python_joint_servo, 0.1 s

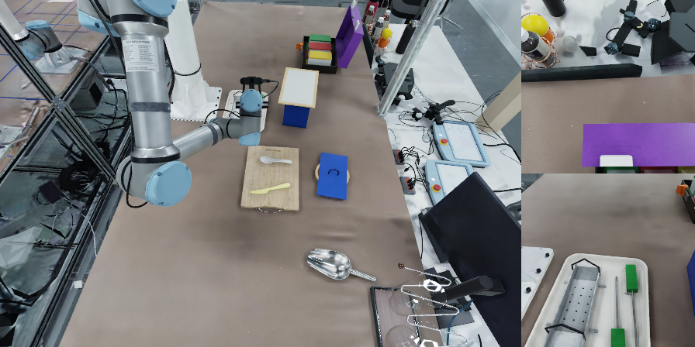R joints 34 -84 104 -20 127 -4, 323 -197 176, -7 70 -71, 100 9 -1, 45. L joints -84 -135 -56 -100 -133 -17, 837 597 332, 18 -1 -98, -5 -100 0, 80. Camera 419 -1121 994, -3 57 -82, 100 7 1
right.servo_j([0.597, -1.466, 1.810, -0.347, 2.216, -0.071])
right.gripper.move(0.045)
left.servo_j([-1.463, -2.363, -0.983, -1.747, -2.321, -0.294])
left.gripper.move(0.080)

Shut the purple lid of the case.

left.servo_j([-1.458, -2.370, -0.960, -1.755, -2.321, -0.292])
left.gripper.move(0.054)
